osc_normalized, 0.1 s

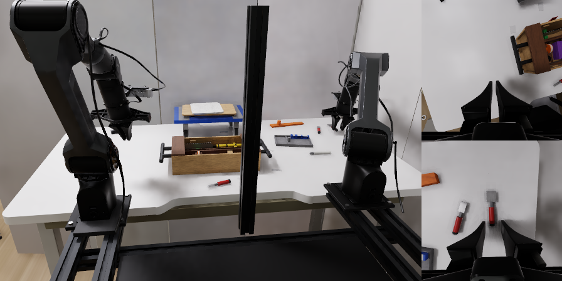R 491 -513 20, 25 1 -97, -1 -100 -1, 30. L 227 271 131, 33 -9 -94, -25 -97 0, 7. Camera -617 126 475, 91 -10 -40, -11 -99 0

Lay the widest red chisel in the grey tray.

[0.002, 0.003, -0.001, 0.000, 0.000, 0.000, 0.37, 0.000, 0.000, 0.000, 0.000, 0.000, 0.000, 0.88]
